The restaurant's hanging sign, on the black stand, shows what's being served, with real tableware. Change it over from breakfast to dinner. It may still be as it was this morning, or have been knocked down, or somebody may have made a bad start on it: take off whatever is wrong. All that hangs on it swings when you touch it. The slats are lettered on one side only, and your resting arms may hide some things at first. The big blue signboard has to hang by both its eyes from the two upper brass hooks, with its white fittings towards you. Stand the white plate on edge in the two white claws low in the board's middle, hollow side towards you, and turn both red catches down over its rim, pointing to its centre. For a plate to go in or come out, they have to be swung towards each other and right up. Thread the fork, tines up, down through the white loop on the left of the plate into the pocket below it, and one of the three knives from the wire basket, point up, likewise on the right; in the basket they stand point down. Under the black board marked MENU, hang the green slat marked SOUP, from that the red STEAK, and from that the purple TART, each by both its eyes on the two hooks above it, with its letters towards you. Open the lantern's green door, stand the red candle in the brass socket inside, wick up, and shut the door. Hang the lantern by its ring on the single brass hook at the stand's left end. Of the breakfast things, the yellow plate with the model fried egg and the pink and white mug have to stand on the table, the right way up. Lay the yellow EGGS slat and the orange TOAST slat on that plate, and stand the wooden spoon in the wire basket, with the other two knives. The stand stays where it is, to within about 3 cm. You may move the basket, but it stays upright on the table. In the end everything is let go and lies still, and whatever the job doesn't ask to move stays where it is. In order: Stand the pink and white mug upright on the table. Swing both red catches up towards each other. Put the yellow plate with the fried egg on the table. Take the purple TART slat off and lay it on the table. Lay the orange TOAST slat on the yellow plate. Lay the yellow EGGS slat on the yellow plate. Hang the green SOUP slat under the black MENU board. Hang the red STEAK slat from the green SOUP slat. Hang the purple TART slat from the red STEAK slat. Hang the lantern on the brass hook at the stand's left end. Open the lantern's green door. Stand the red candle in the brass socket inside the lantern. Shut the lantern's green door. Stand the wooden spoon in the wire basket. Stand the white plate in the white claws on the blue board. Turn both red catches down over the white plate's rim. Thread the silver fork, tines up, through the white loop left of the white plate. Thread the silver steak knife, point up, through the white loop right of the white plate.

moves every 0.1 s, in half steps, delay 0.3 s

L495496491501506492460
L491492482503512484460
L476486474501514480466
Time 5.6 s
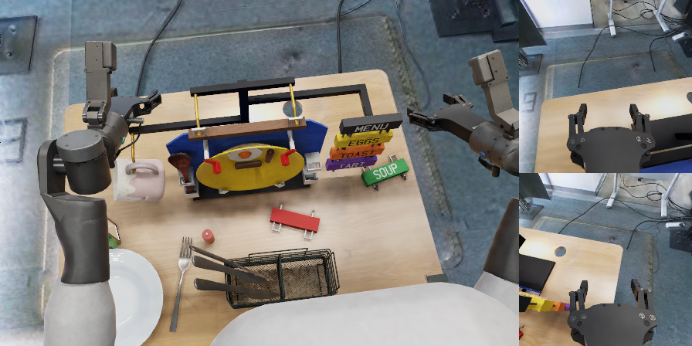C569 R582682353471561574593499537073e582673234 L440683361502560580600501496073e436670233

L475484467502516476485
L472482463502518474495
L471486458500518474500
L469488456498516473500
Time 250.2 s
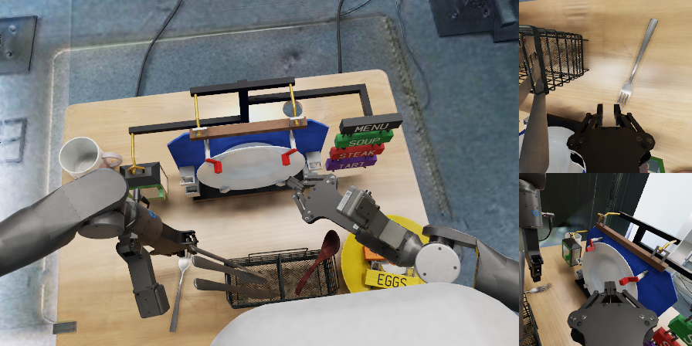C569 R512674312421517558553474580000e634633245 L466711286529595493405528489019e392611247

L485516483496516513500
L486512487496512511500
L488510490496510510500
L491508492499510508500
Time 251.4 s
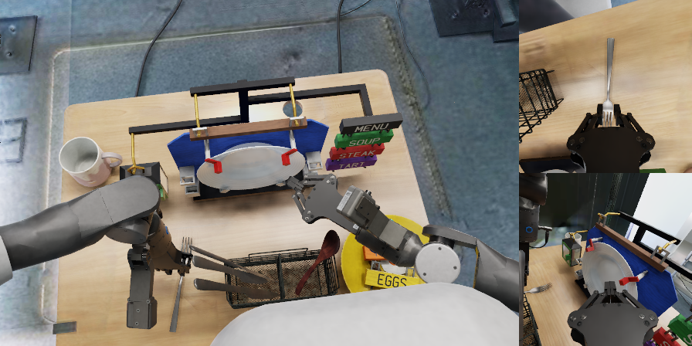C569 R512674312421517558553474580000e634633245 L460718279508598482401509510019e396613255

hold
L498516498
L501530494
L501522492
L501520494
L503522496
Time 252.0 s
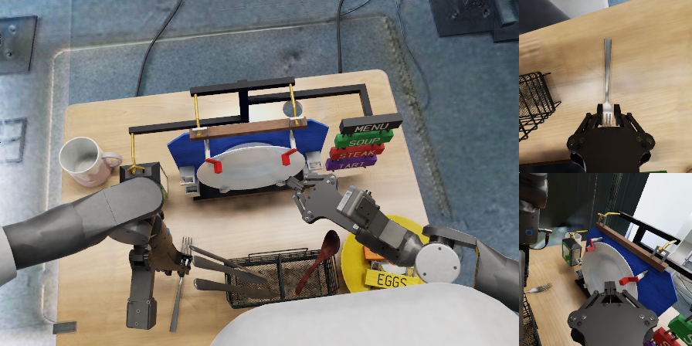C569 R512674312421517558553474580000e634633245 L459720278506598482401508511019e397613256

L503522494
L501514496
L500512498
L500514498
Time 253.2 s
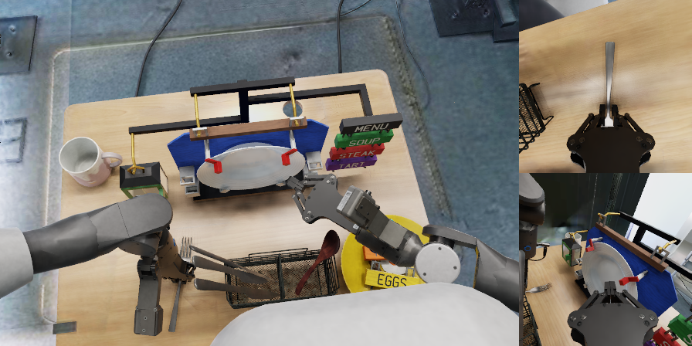C569 R512674312421517558553474580000e634633245 L460729276506598482401508512012e399618257

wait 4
L500476502
L499454504502500500490
L500444522513498498490
L500446536521498496490
L497448552530496493490
L498448560534494492490
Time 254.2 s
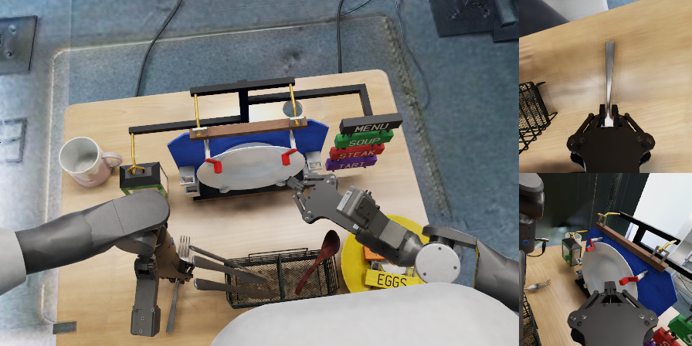C569 R512674312421517558553474580000e634633245 L460724276506598483401508512012e397615255

L498446560536494492490
L498444560536494492490
L496444558536496492490
L494444560536496492490
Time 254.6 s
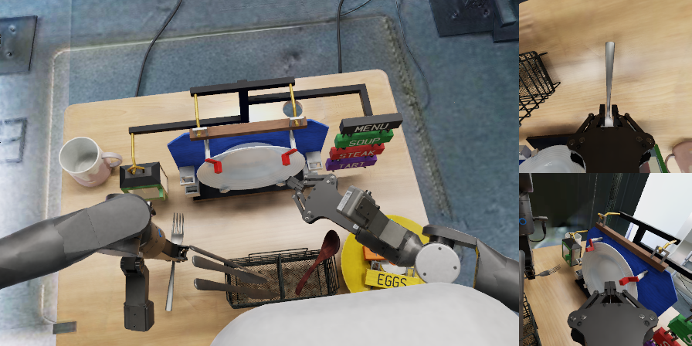C569 R512674312421517558553474580000e634633245 L459712289511599508401510511012e391610246

L496444556536496492490
L496444556536496490490
L499446553534498490490
L495448552534498490490
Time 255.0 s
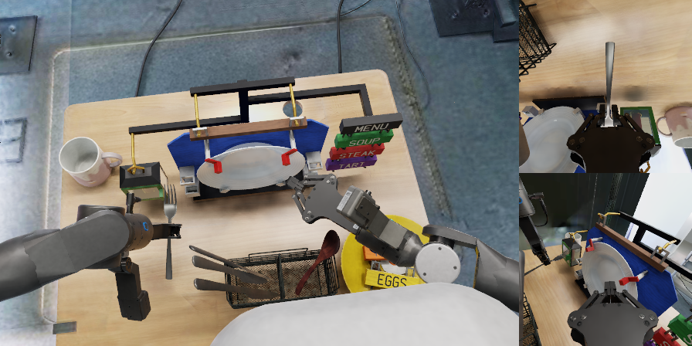C569 R512674312421517558553474580000e634633245 L457701301515593534401512511012e388608236

L499450551536500490490
L498454546536500492490
L501458539534502494490
L502460535534502494490
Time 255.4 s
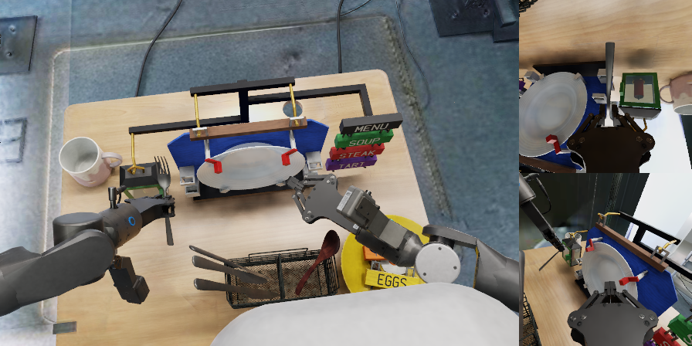C569 R512674312421517558553474580000e634633245 L457690313521579557402516514012e386606228

L505460529533502496490
L506462523533502500490
L509464516534502502490
L510466510534502502490
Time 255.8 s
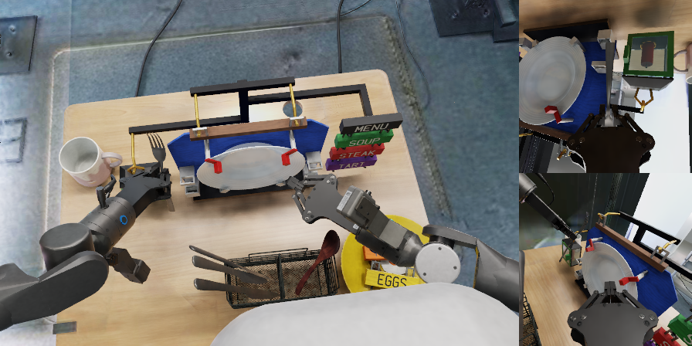C569 R512674312421517558553474580000e634633245 L457681321525561576403516520012e386606224

L516474501532502503490
L521478496532500503490
L526486488528500503490
L525494486522500502490e505530517
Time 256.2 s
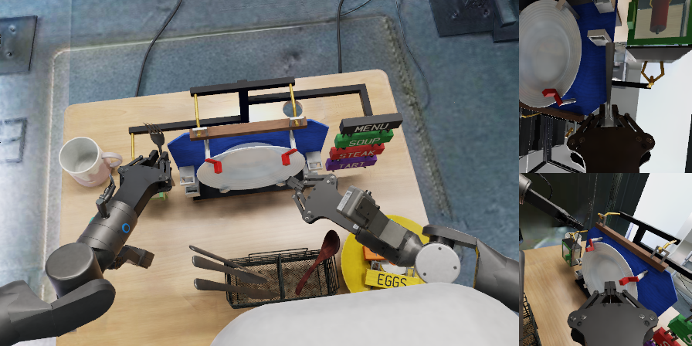C569 R512674312421517558553474580000e634633245 L458673325525541588403508524011e386607223

L516500489514500500490e505526509
L512506492510500500490
L511504494512500500490
L509506493508500499490
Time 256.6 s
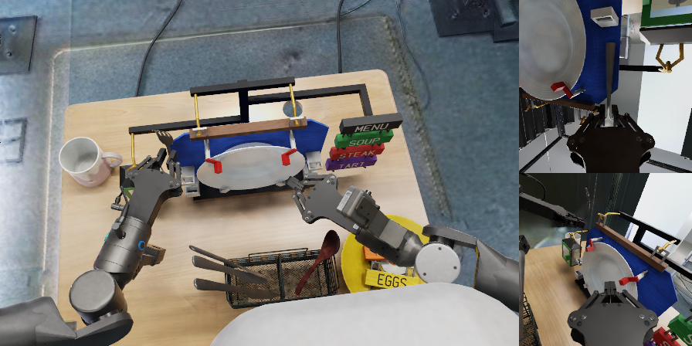C569 R512674312421517558553474580000e634633245 L463669323524523594403501525011e387612228

L503512496
L500514500
L500516500
L502512498
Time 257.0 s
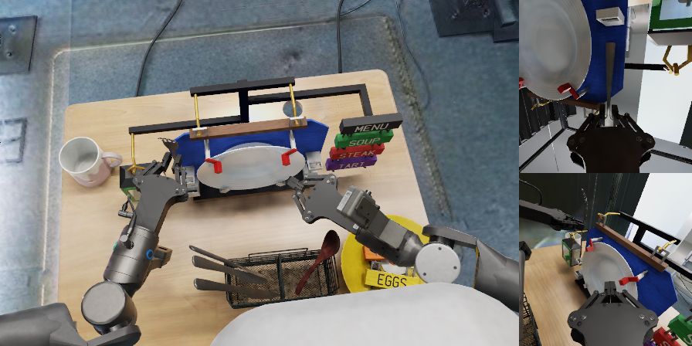C569 R512674312421517558553474580000e634633245 L465670322524517595403500525011e388615230

L500506500
L500500500
hold
hold
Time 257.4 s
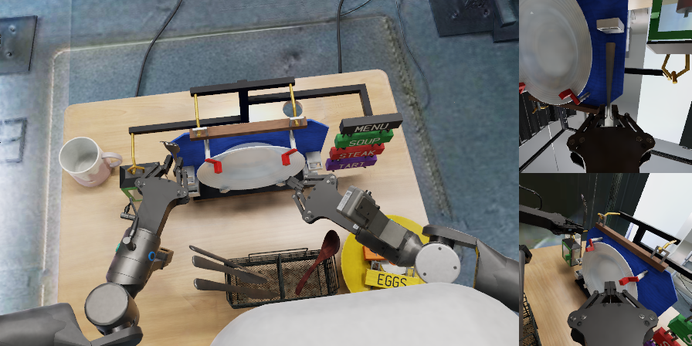C569 R512674312421517558553474580000e634633245 L465672322524517595403499525011e388616231

L500506500
L500512500
L500514500
L500514500
L500514500498500500490
L500514500
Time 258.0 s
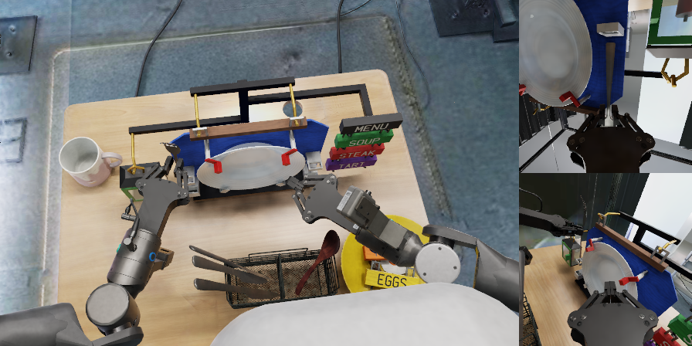C569 R512674312421517558553474580000e634633245 L465674322524517595403500525011e388617232

L500514502
L500516500
L500514500
L500514500
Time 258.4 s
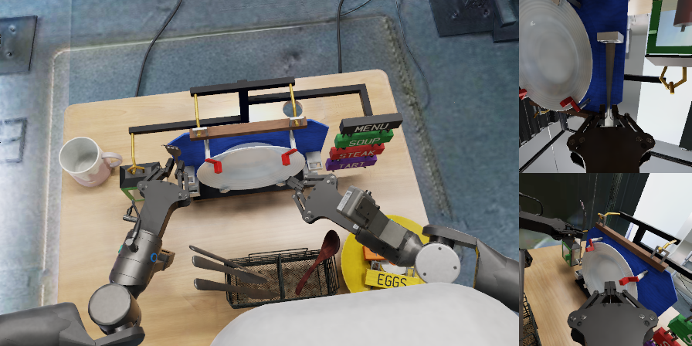C569 R512674312421517558553474580000e634633245 L465676322524517595403500525011e389618233

L500514500
L500514500
L500514502
L500514502
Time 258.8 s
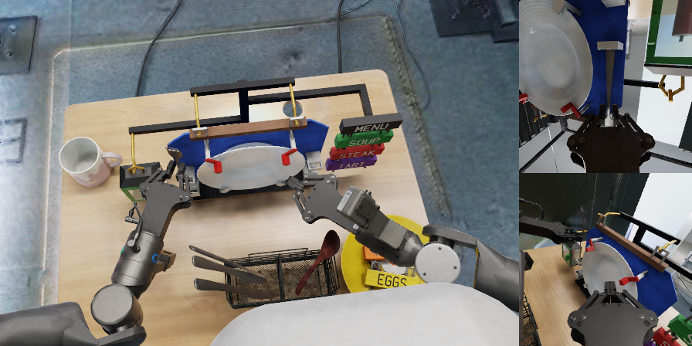C569 R512674312421517558553474580000e634633245 L465679322525518595403500525011e389619234

L500512500
L500514500
L500514500
L500514500
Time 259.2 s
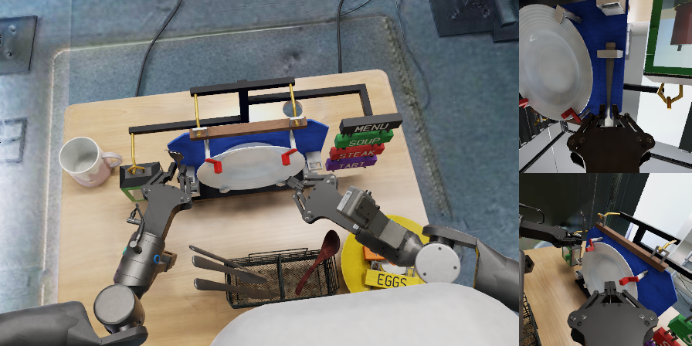C569 R512674312421517558553474580000e634633245 L465682322525518595403500525011e390621235

L500514500
L500514500
L500514500
L500514500
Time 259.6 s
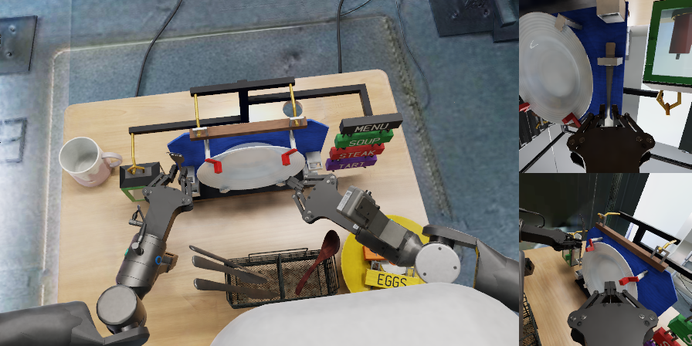C569 R512674312421517558553474580000e634633245 L465684322525518595403500525011e390622236

L500514500
L500514500
L500514500
L500514500
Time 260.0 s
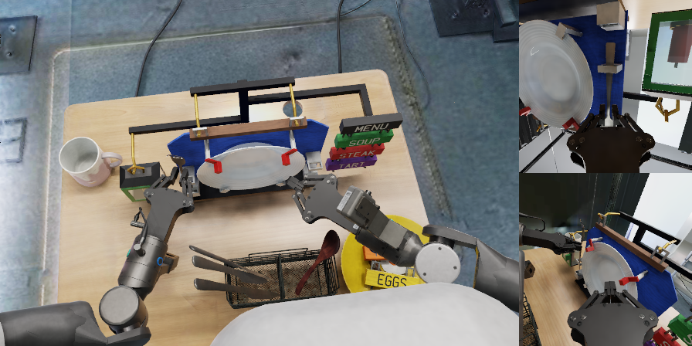C569 R512674312421517558553474580000e634633245 L465687322525518595403500525011e391624237

L500512500
L500514500
L500516500
L500514500e506502515
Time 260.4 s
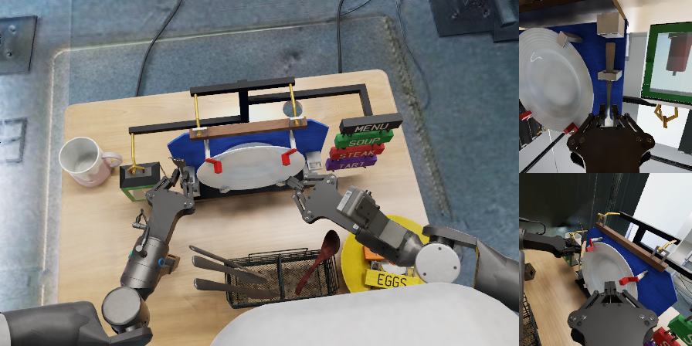C569 R512674312421517558553474580000e634633245 L465690322525518595403500525011e392625238

L500512500e506502515
L500512502
L500512502
L500514500
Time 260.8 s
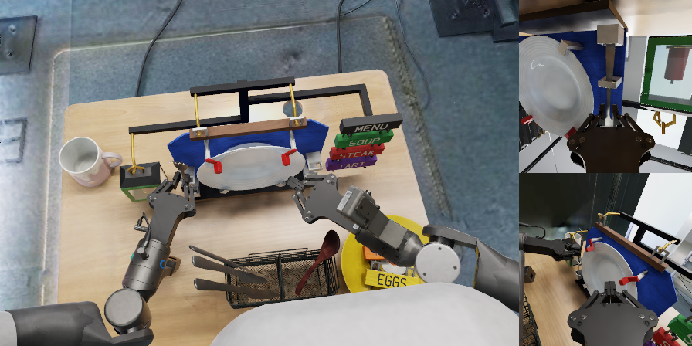C569 R512674312421517558553474580000e634633245 L465693322525518595403500525011e393626240

L500514500
L500512500
L500506500
hold
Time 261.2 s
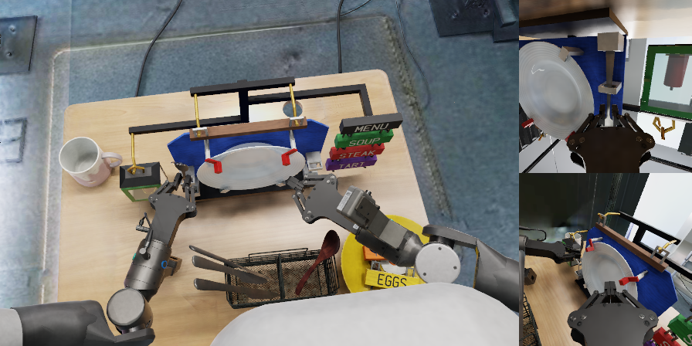C569 R512674312421517558553474580000e634633245 L465695322524518595403500525011e394628241

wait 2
L500500500500500500514
L500500500500500500510
L500500500500500500507
hold
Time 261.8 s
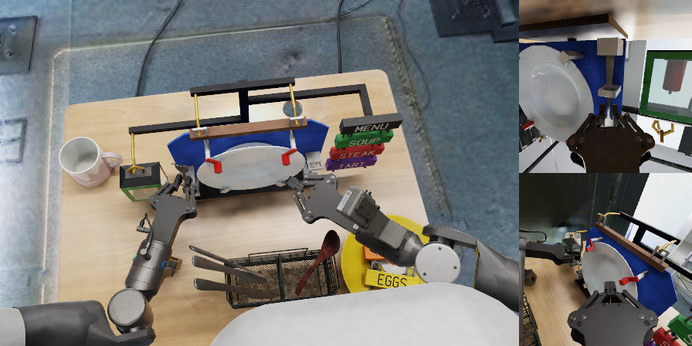C569 R512674312421517558553474580000e634633245 L465696322524518595403500525012e394628241

hold
hold
hold
hold
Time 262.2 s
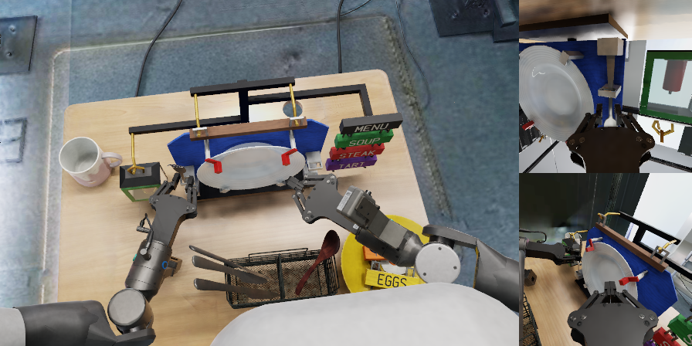C569 R512674312421517558553474580000e634633245 L465696322524518595403500525021e394628241

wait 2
L497498483
L492494466500502500500
L493498456498510498507
L499500459496518497507
L501502458496526497500
L500498455499532496500
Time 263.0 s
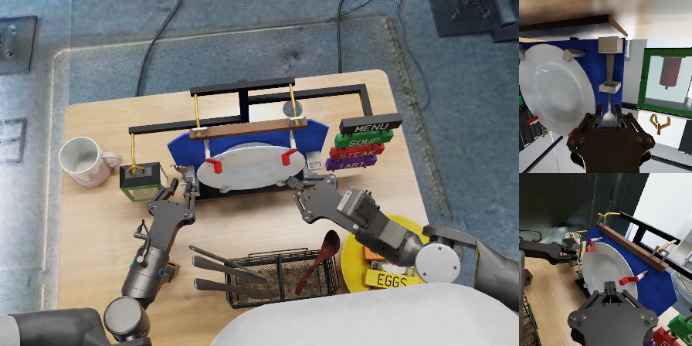C569 R512674312421517558553474580000e634633245 L465695317528517594404501528023e392626238

L496500453498534498500
L494500452498534500500
L494498450498536500500
L492498450498536498500
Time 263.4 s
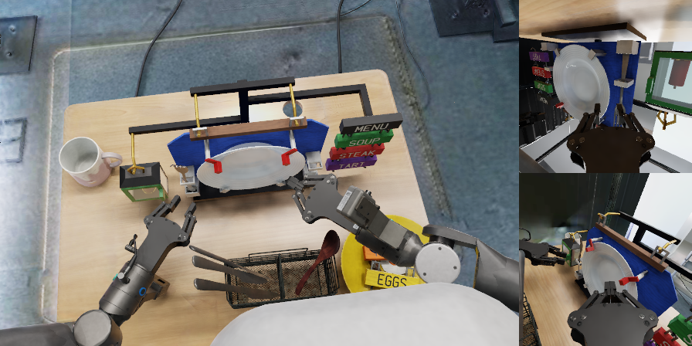C569 R512674312421517558553474580000e634633245 L467695308548518586412504548027e389621233

L492496450500534498500
L495494448500534500500
L497492449500534498500e495488473
L496488451500534498500e498492477
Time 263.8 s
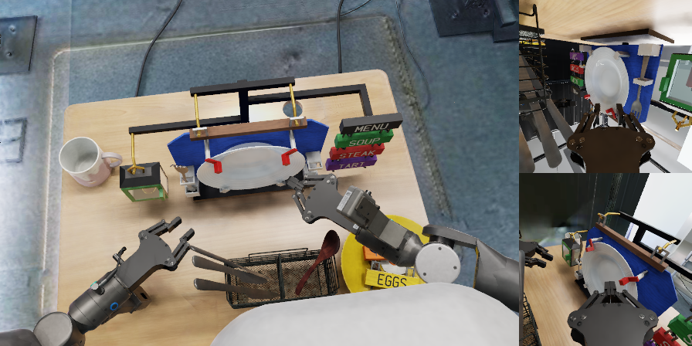C569 R512674312421517558553474580000e634633245 L467695296570518569429507570027e387615227

L499488449501534496500
L503484450501536496500
L505484456501532496500
L504484466501526496500
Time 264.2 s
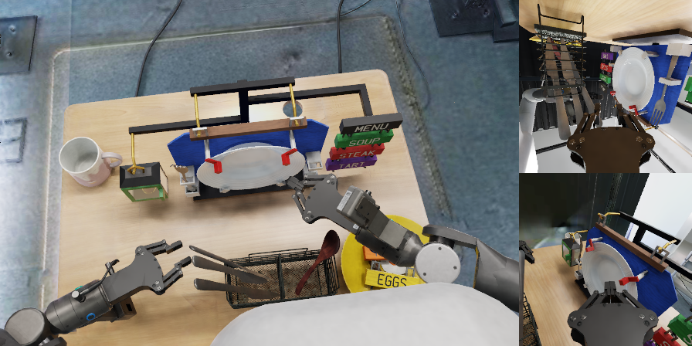C569 R512674312421517558553474580000e634633245 L468693283587516547451508587027e386612223

L503486472501520496500
L505488481501516496500
L507488485500514498500
L506490489500512498500
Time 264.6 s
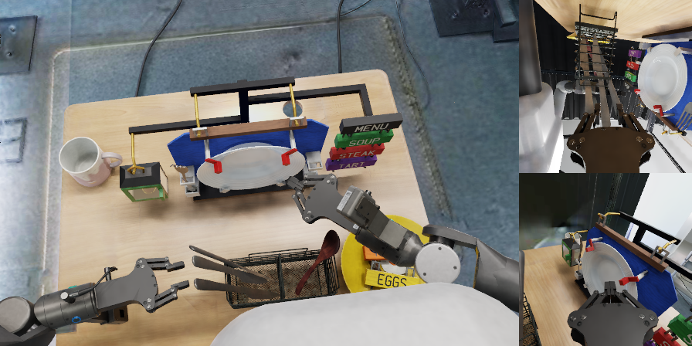C569 R512674312421517558553474580000e634633245 L469690274596513527472510595027e386611223

L504490490500510498500
L503494494500506498500e499504494
L505490495500506498500
L506488489499510496500
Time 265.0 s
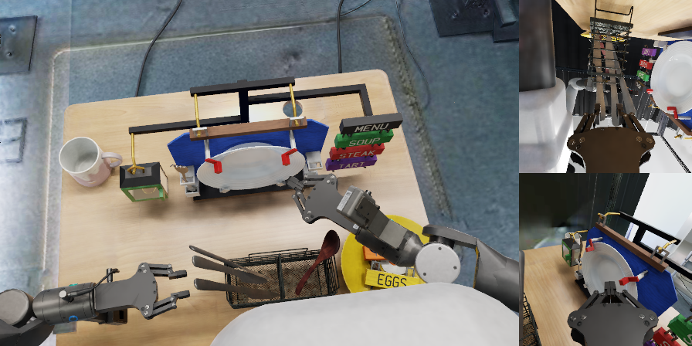C569 R512674312421517558553474580000e634633245 L471688269598511516483511598027e386611224

L505490495500506498500
hold
hold
hold
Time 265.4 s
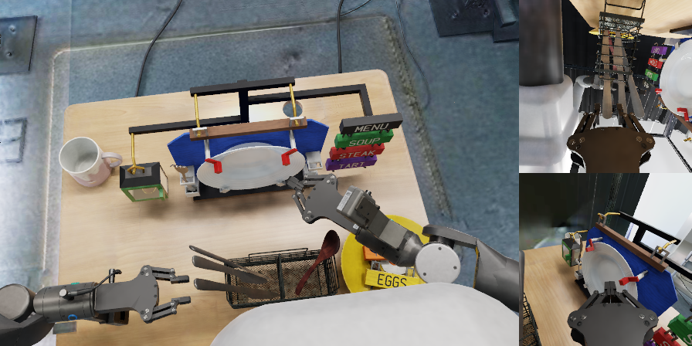C569 R512674312421517558553474580000e634633245 L472686267599509510489511599027e386612224

hold
hold
hold
hold
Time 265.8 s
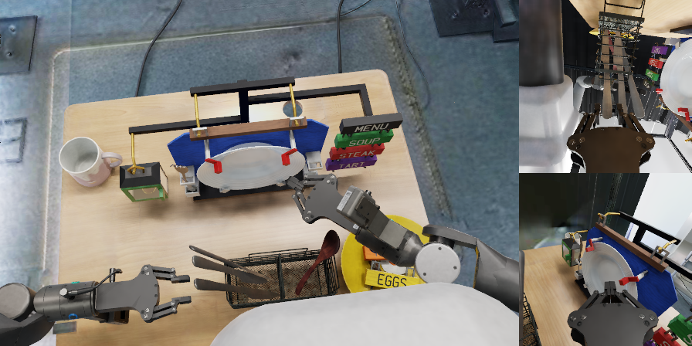C569 R512674312421517558553474580000e634633245 L472686267599509511488511599027e386612224

L512502500
L524502500
L533502500
L533502500
L521500497
L517500497
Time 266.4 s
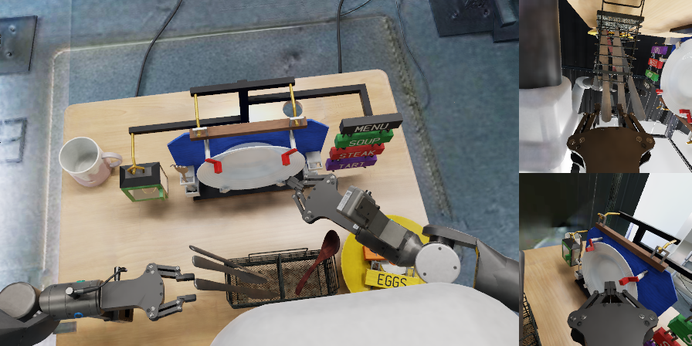C569 R512674312421517558553474580000e634633245 L475686268599510511488510599027e386612225

L516504499500498500500
L518502499
L515500496
L514500498
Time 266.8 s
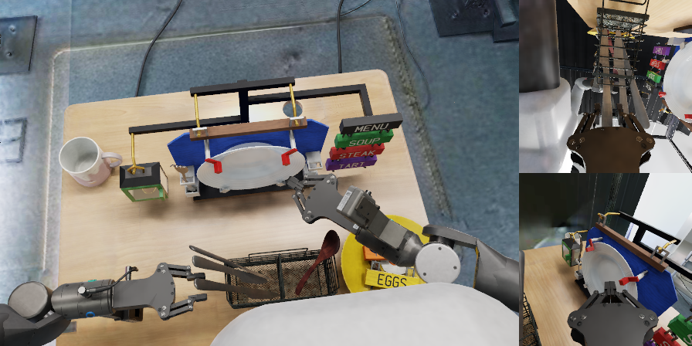C569 R512674312421517558553474580000e634633245 L479687269599510512487510599027e387613226

L514502498
L516502499
L513502498
L507500497500500500472
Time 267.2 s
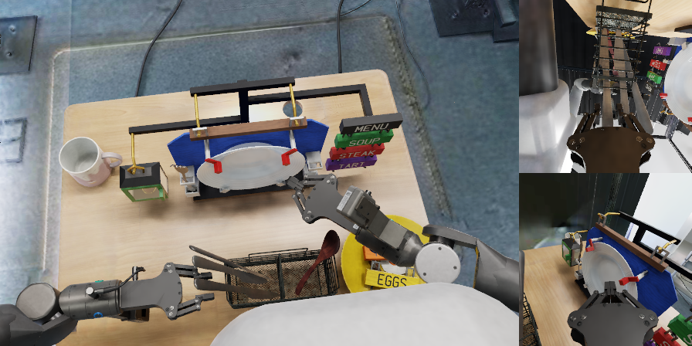C569 R512674312421517558553474580000e634633245 L481687269599510512487510599027e387614227

L503500496500500500472
L500500498500500500484
L500500498500500500484
L500500498500500500484
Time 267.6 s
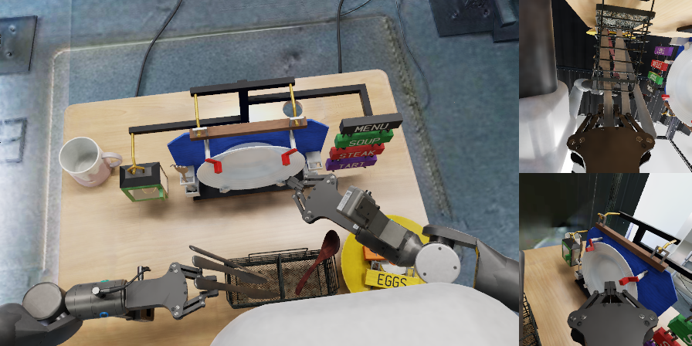C569 R512674312421517558553474580000e634633245 L483687269599510512487510599016e387615228

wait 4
R499496496509496495528 L494486499
R495494493517492493528 L486472500
R493492491524488492520 L483462503
R493494491526486492505 L485458504
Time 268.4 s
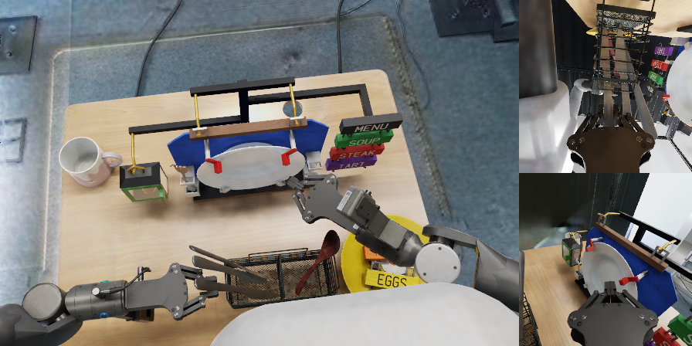C569 R512674312420517558553472580004e634633245 L483687268599510512487510599016e387614227

R493494491530486491500 L487442504
R492494490532486489500 L487430504
R492494490528486491500 L487424506
R493492491526486492500 L489424504
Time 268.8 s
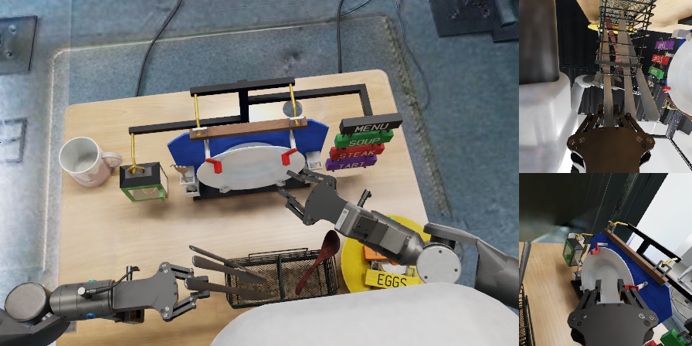C569 R511672310416511554544455578028e634633246 L480679268599510512487510599016e386609220

R495496493519490495500 L491444505
R495496493521490494500 L493446507500500500490
R492494490530486491500 L490436508496502499490
R492490490532486491500 L498452526487504502490
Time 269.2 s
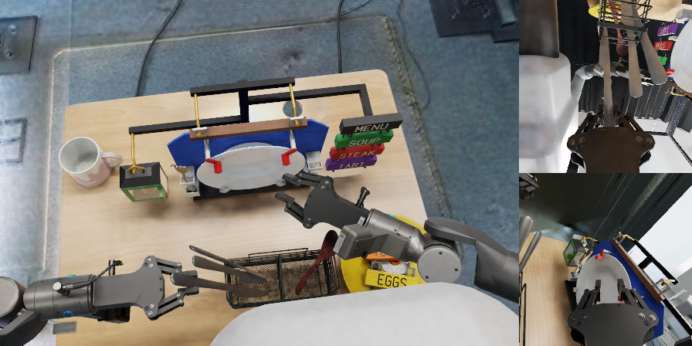C569 R509670308412506546532436570028e634632247 L478664268599510512487510599016e386603208

R492492490532486493500 L503480539479506506490
R492492490532484493500 L508494546472510507490
R491492492532484491500 L510502550468510507490
R491490492532486491500 L512502551466510508490
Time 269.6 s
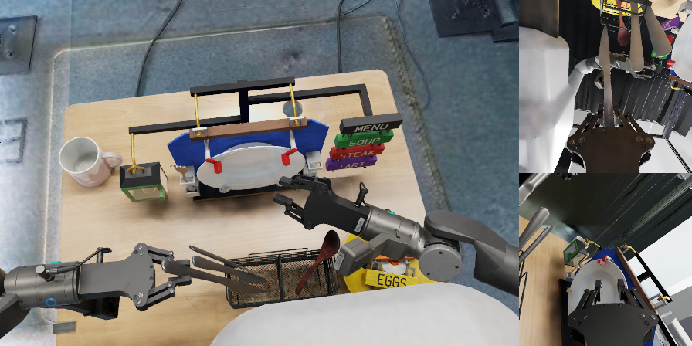C569 R508669306408503539522422558028e634632247 L477656271599513509488519598016e387601205

R491488492532486493500 L512502551466510510490
R493490491532484493500 L510498550468508511490
R493490493532484491500e496510501 L510498550468508511490
R491490494532484491500e494510501 L510496548469506513490
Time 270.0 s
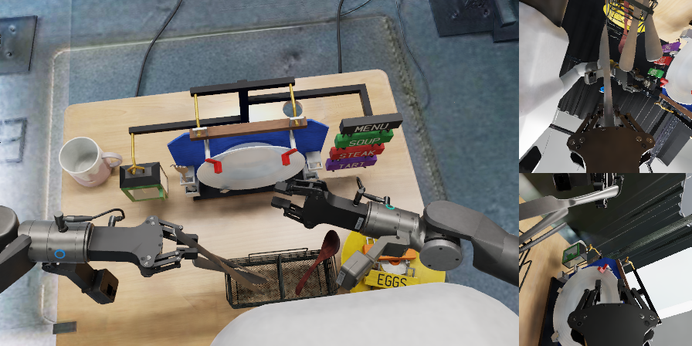C569 R506668303404501528511409540028e633633249 L479657280598520498493543590016e386605218

R491490492532484493500 L510496546469506513490e513516565
R493492493534484494500 L509494540474506512490e514514557
R493490493534486494500 L510496534476504508490
R491490492532484493500 L508496526483502507490
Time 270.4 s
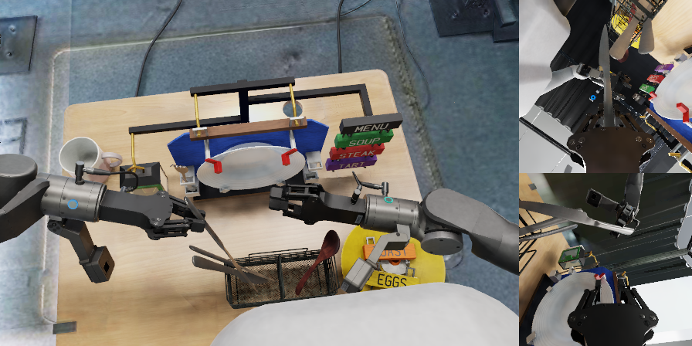C569 R504666300401502516501402518028e632634250 L481657290595527487492563577016e387607232

R492488490532482493500 L504496521489500504490
R491488494532484493500 L502496513
R491490492531484495500 L501496506
R491488492533484496500 L502496502
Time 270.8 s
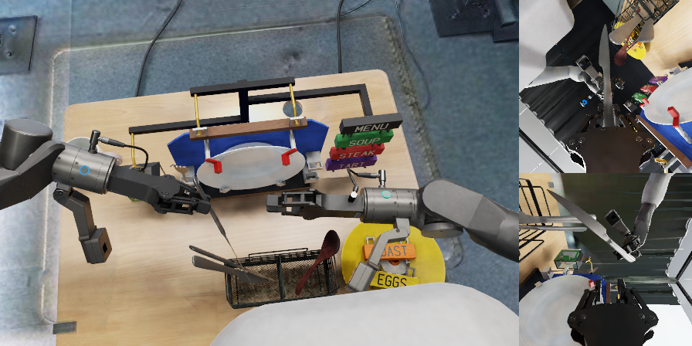C569 R503665298400505505494400494028e632634252 L482657295593531480489574566016e389609241

R493490493534484494500 L502496502
R492488490532482493500
R490488490531482495500
R490488490533482496500
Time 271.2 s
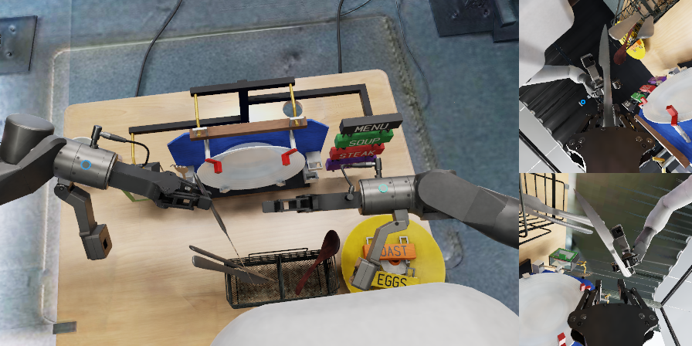C569 R502664296401511494491405470028e630634255 L483657296593531480489575565016e390609242

R490488490532482493500
R490488488529484495500
R492490488529484495500
R486494487523486496500
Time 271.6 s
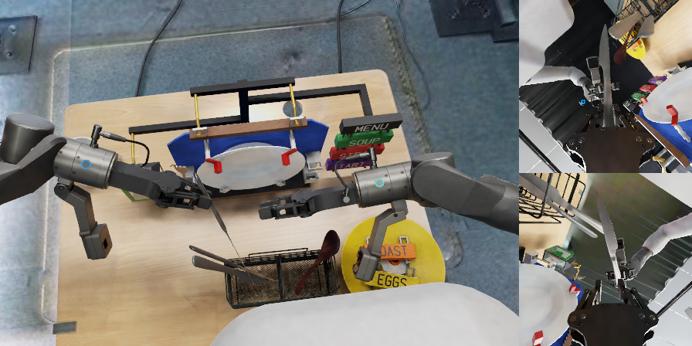C569 R500663294403520484492417445028e629634259 L483657297593531480489575565016e390609242

R481494491516490499500
R485498491508494499500
R489500492
R487502494
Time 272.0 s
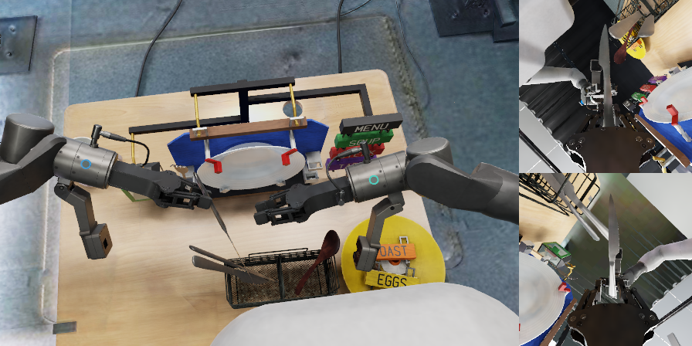C569 R498662293405526480495427432028e628634262 L483657297593531480489575565016e390609242

R487502494
R487502494
R487502496
R490502496
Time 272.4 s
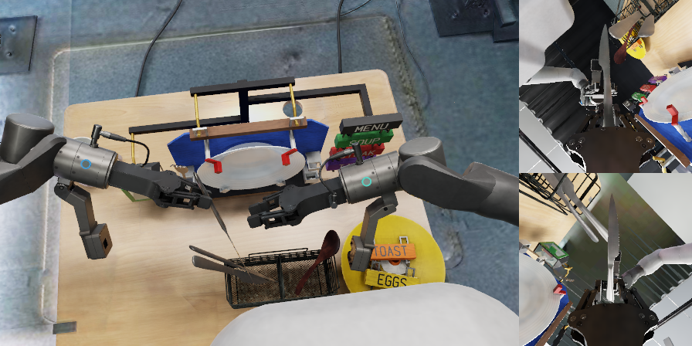C569 R496662291406526479496428430028e626636264 L483657297593531480489575565016e390609242

R494502497
hold
hold
hold
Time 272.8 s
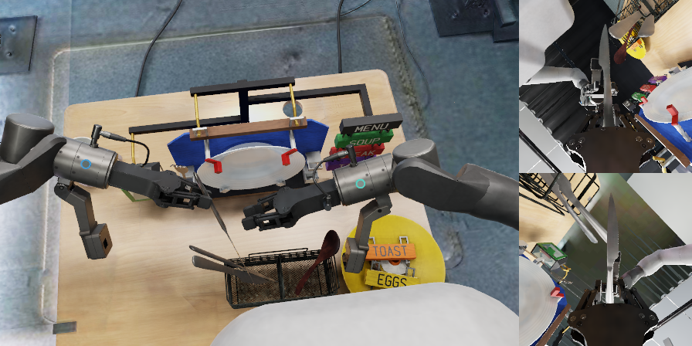C569 R494662291406526479496429430028e624637264 L483657297593531480489575565016e390609242

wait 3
R486502498499498504500
R472504495499496506500
R479502494
R481502495497498504500
R478504496
R481504495497498504500
